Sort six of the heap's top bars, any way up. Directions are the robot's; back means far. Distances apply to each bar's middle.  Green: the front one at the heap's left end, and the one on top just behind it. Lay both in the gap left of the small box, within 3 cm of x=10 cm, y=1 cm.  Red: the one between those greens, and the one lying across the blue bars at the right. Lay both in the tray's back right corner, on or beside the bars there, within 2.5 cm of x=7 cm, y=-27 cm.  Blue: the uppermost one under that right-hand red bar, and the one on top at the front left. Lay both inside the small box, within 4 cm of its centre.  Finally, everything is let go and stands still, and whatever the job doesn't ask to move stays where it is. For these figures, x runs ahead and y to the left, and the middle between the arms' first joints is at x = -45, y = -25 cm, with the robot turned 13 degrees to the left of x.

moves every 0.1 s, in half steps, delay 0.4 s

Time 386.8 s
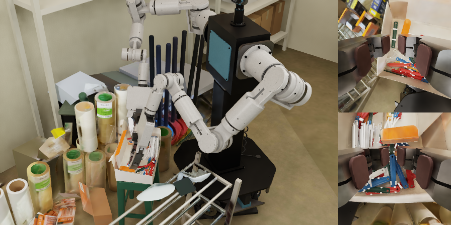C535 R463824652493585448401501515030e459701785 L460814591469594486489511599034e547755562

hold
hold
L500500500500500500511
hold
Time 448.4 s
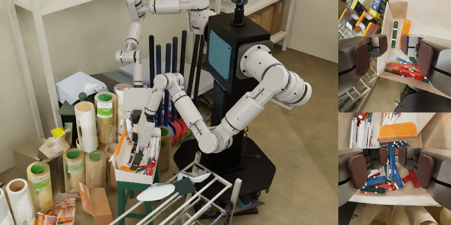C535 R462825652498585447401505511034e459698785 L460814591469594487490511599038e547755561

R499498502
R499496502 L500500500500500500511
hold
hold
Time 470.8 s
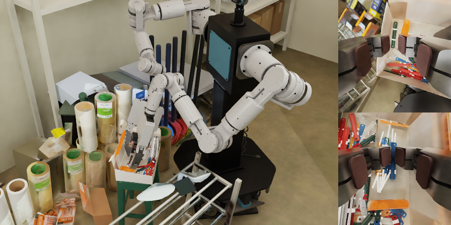C535 R456821617467581451406467509018e461694737 L460814591469594487489511599028e547755562

hold
hold
L500500500500500500511
hold
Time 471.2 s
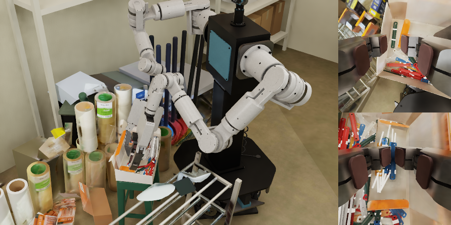C535 R456821617467581451406467509018e461694737 L460814591469594487489511599038e547755562

hold
L500500500500500500511
hold
hold
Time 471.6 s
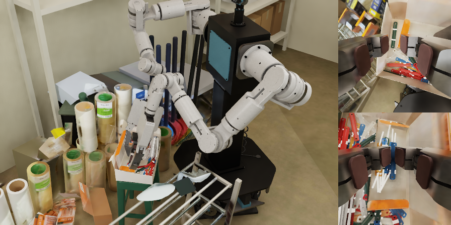C535 R456821617467581451406467509018e461694737 L460814591469594487489511599032e547755562

L501500498500500500512
hold
hold
L500500500500500500510
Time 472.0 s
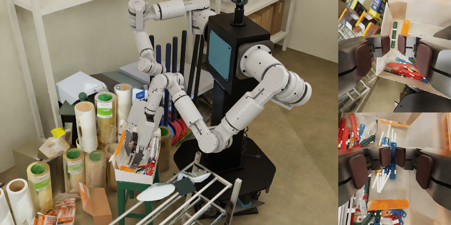C535 R456821617467581451406467509018e461694737 L460814591469594487489511599034e547755562

hold
hold
L500500500500500500512
hold
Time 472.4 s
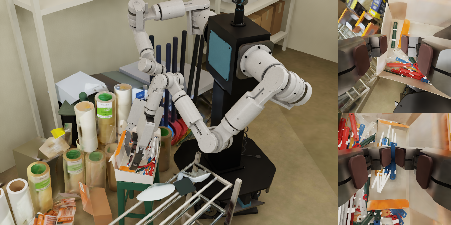C535 R456821617467581451406467509018e461694737 L460814591469594487489511599038e547755562

hold
L500500500500500500511
hold
hold
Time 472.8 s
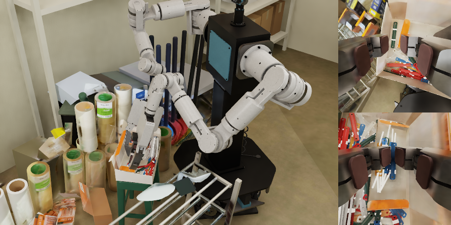C535 R456821617467581451406467509018e461694737 L460814591469594487489511599033e547755562

L500500500500500500511
hold
hold
L500500500500500500511
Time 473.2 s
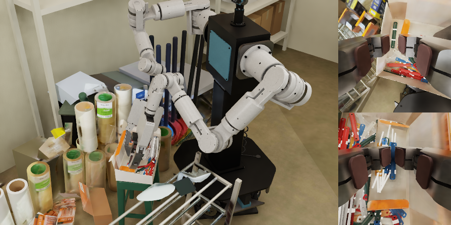C535 R456821617467581451406467509018e461694737 L460814591469594487489511599035e547755562

hold
hold
L500500500500500500511
hold
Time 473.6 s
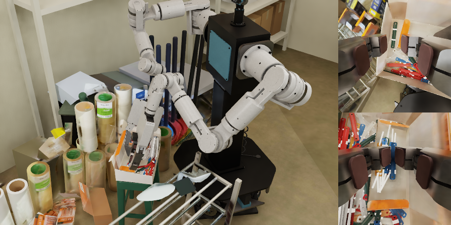C535 R456821617467581451406467509018e461694737 L460814591469594487489511599039e547755562

hold
L500500500500500500511
hold
hold
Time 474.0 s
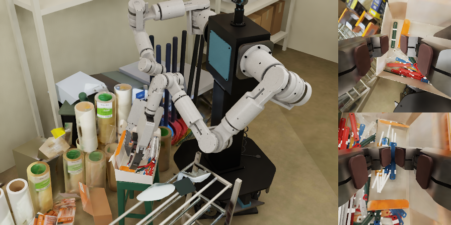C535 R456821617467581451406467509018e461694737 L460814591469594487489511599032e547755562

L500500500500500500511
hold
hold
L500500500500500500511
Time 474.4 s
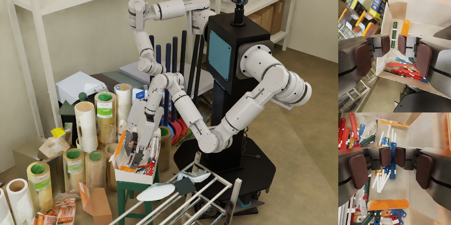C535 R456821617467581451406467509018e461694737 L460814591469594487489511599034e547755562

hold
hold
R503500499500500500518 L500500500500500500511
R503502499500500500518
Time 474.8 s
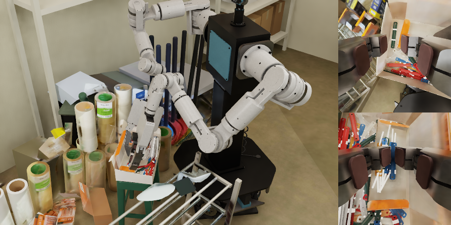C535 R456821617467581451406467509018e461694737 L460814591469594487489511599038e547755562

R503502499500500500507
L500500500500500500512
R502496501
R501490503
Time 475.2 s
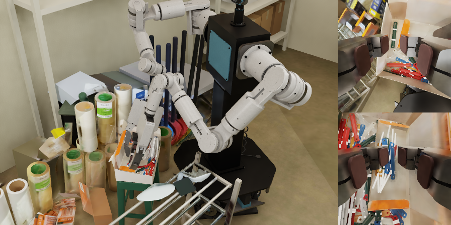C535 R456821617467581451406467510030e461694737 L460814591469594487489511599031e547755562

R504472506 L498500499500500500510
R507456509
R502470505
R499490502 L502500501500500500512
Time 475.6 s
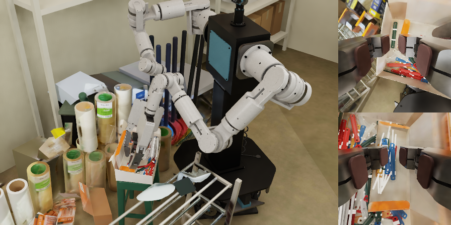C535 R457821616467580451406467510036e461693736 L460814591469594487489511599035e547755562

hold
hold
L500500500500500500511
R497500501500500500505
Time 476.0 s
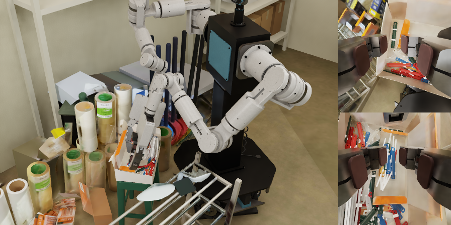C535 R459815617467580450406467509037e461689737 L460814591469594487489511599038e547755562

hold
L500500500500500500511
hold
hold
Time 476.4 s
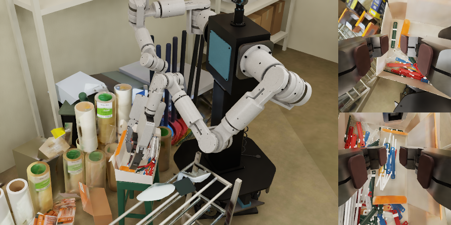C535 R459815617467580450406467509037e461689737 L460814591469594487489511599033e547755562

L500500500500500500511
hold
hold
L500500500500500500511
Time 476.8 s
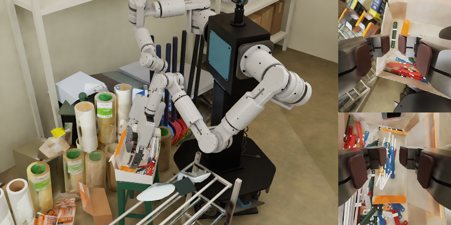C535 R458815617467580450406467509037e461689738 L460814591469594487489511599035e547755562

hold
hold
R500500500500500500505 L500500500500500500511
hold
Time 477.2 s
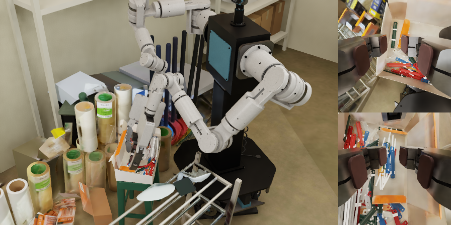C535 R458815617467580450406467509036e461689738 L460814591469594487489511599038e547755562

hold
L500500500500500500511
hold
hold
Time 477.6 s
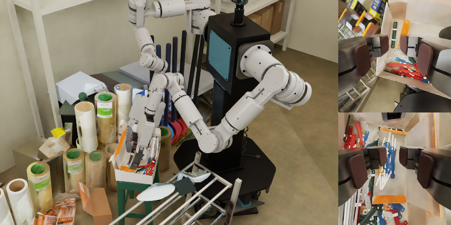C535 R458815617467580450406467509036e461689738 L460814591469594487489511599032e547755562

L500500500500500500511
hold
hold
L500500500500500500512
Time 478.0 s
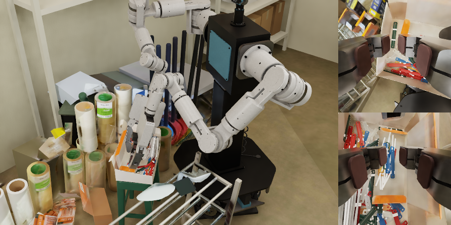C535 R458815617467580450406467509035e461689738 L460814591469594487489511599034e547755562

hold
hold
L500500500500500500511
hold
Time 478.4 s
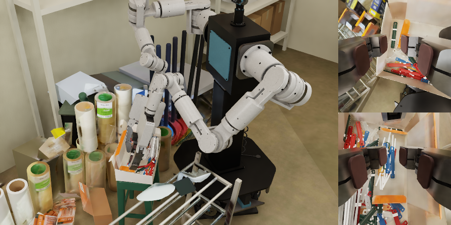C535 R458815617467580450406467509035e461689738 L460814591469594487489511599038e547755562

hold
L500500500500500500511
hold
hold
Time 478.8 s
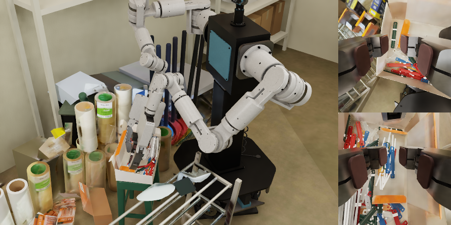C535 R458815617467580450406467509034e461689738 L460814591469594487489511599033e547755562

L499500502500500500511
R500500500500500500505
hold
L500500500500500500511
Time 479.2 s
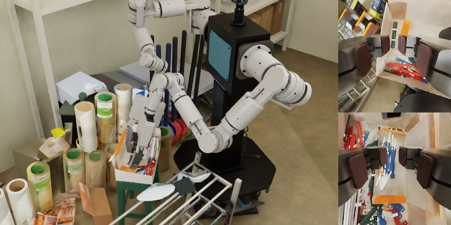C535 R458815617467580450406467509033e461689738 L460814591469594487489511599035e547755562

hold
R500500500500500500505
L501500498500500500511
hold
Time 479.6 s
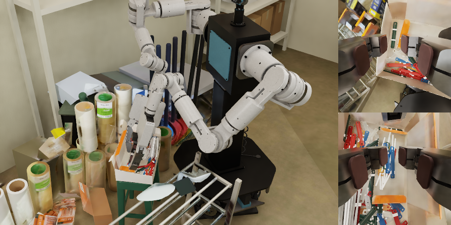C535 R458815617467580450406467509033e461689738 L460814591469594487489511599038e547755562

hold
L500500500500500500511
hold
hold
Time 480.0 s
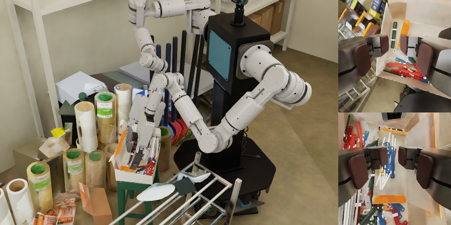C535 R458815617467580450406467509033e461689738 L460814591469594487489511599032e547755562

L500500500500500500512
hold
hold
L500500500500500500510
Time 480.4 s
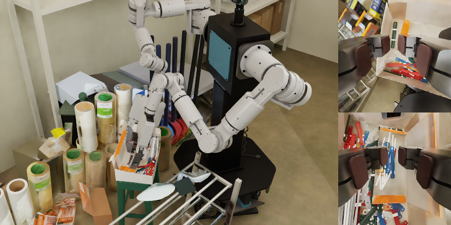C535 R458815617467580450406467509034e461689738 L460814591469594487489511599034e547755562

R502500501500500500505
R500500500
L500500500500500500512
hold
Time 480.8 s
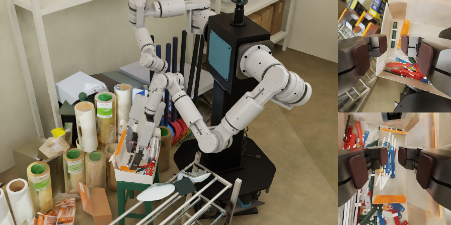C535 R458815617467580450406467509034e461689738 L460814591469594487489511599038e547755562

hold
L500500500500500500510
hold
hold
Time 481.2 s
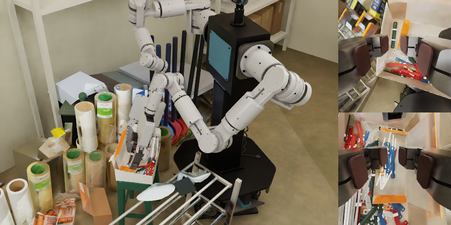C535 R459815617467580450406467509035e461689738 L460814591469594487489511599033e547755562

L500500500500500500512
hold
hold
R502500501500500500505 L500500500500500500511
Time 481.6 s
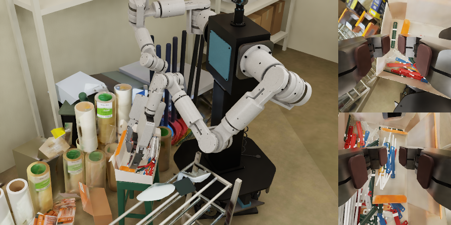C535 R459815617467580450406467509036e461689738 L460814591469594487489511599034e547755562

R502500501
hold
L500500500500500500511
R499500497500500500505
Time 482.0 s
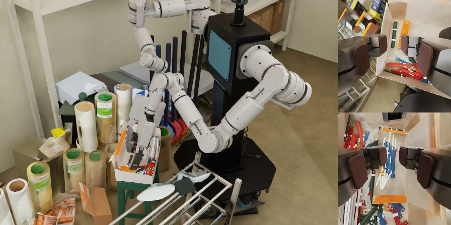C535 R459815617467580450406467509037e461689738 L460814591469594487489511599039e547755562

hold
L500500500500500500511
hold
hold
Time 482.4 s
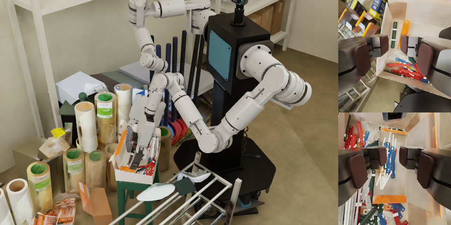C535 R459815617467580450406467509037e461689738 L460814591469594487489511599032e547755562

L500500500500500500511
hold
hold
L500500500500500500511
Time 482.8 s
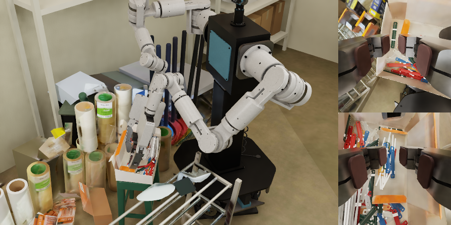C535 R458815617467580450406467509036e461689738 L460814591469594487489511599034e547755562

hold
hold
R502500501500500500505 L500500500500500500511
hold
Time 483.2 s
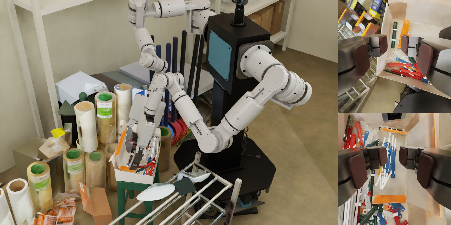C535 R458815617467580450406467509036e461689738 L460814591469594487489511599038e547755562

hold
L500500500500500500512
hold
hold
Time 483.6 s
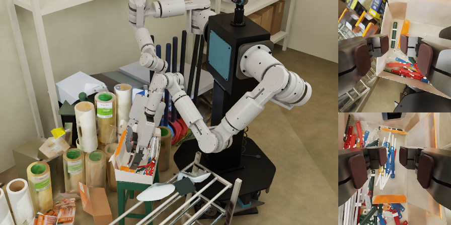C535 R458815617467580450406467509035e461689738 L460814591469594487489511599032e547755562

L498498499500500500511
hold
hold
L500500500500500500511
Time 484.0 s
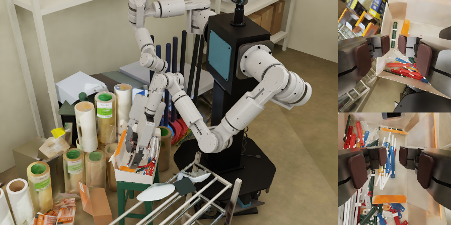C535 R458815617467580450406467509035e461689738 L460814591469594487489511599035e547755562

hold
hold
L500500500500500500511
hold
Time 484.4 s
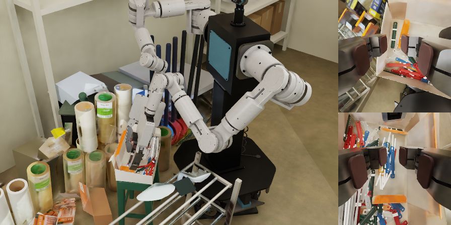C535 R458815617467580450406467509034e461689738 L460814591469594487489511599039e547755562

hold
R499500502500500500505 L500500500500500500511
R498500499
hold
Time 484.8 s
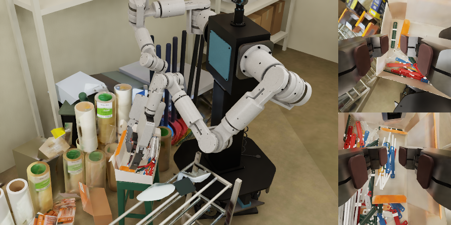C535 R458815617467580450406467509033e461689738 L460814591469594487489511599032e547755562

R509478512505506493537 L500500500500500500526
R518456526507512486540 L500500500500500500514
R517440540508516484512 L514492503503484492500
R517438557509520482500 L526484505505468487500
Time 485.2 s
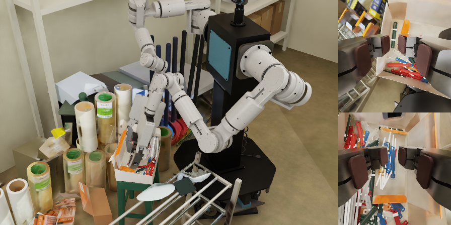C535 R459815617467580450406467509033e461689738 L460814591469594487489511599034e546755562

R517440576509524482500 L532474512508456484500
R515444593509526482500 L538472514509448480500
R512452602508526484500 L538470514508446479507e459438532
R508458607509526486500 L540470513507446481500e461438513
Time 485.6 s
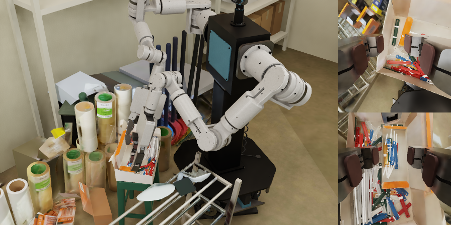C535 R463807625472586458404477517071e461682741 L463813591474595485481510598054e545753565

R508460612509526486500e506448564 L536482496499444491500
R509460610507528486500e509448569 L536496494494442500500
R506460611509528488500 L541506494490442503508
R509460610509526488500 L541508494489444502500e502504501
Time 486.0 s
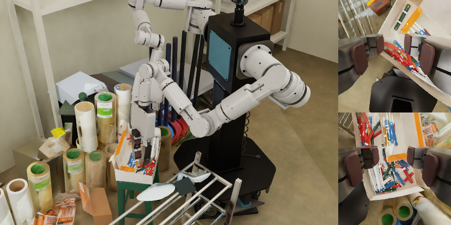C535 R467796645477592470407488534070e461672751 L471808593494599485446510584052e538744575

R509462608507526486500 L540508489489444502500e499500496
R508462605507526486500 L538506484488444504505
R506468588506522489500e523468566 L529528489490456503500
R504474572505518491500e522468555 L523550496493468502500e507514486
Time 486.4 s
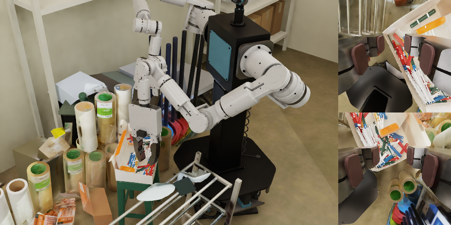C535 R469788669482596480414494551070e462663766 L480807592503598481415513551051e537742579

R501480556504512495500 L513568498496484501500e509518469
R501484539503510497500 L504578495498498499509
R501492520501506496500 L504564495
R501498504 L503546497
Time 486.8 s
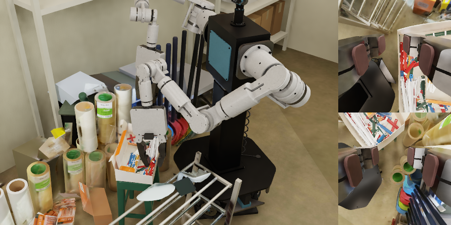C535 R472781689489599488424499565071e466658780 L487811589510596476402514516048e538744579

L501524498500500500505
Re505490498 L501506498e498496489
Re505490498 Le495494490
hold
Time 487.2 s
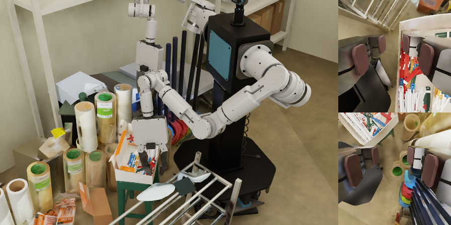C535 R472779696491599490428500570070e468656786 L488825590511596475402514512049e540748576

L500500500500500500509
hold
hold
hold
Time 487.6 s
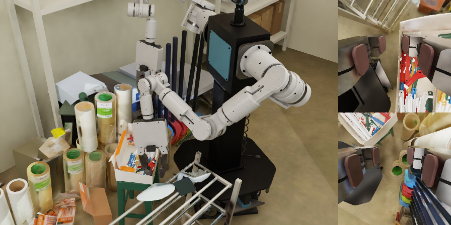C535 R472779697491599490429500570070e468655787 L489827589511596475402515511050e541748574

L498498499500500500505
hold
hold
L500500500500500500508
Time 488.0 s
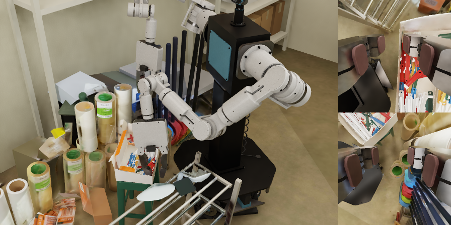C535 R472779697491599490429500570071e468655787 L489828589511596475402515511053e541748574

hold
hold
hold
L502500501500500500506
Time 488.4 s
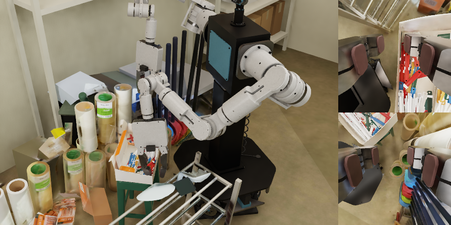C535 R472779697491599490429500570070e468655787 L488827589511596475402514511055e540748574

hold
hold
L500500500500500500507
hold
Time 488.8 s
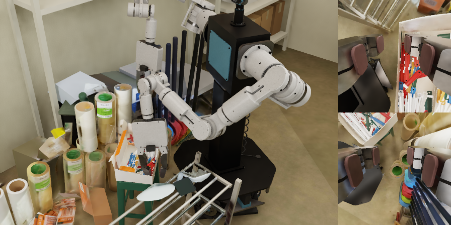C535 R472779697491599490429500570070e468655787 L488827589511596475402514511054e540748574

hold
hold
L500502500500500500507
hold
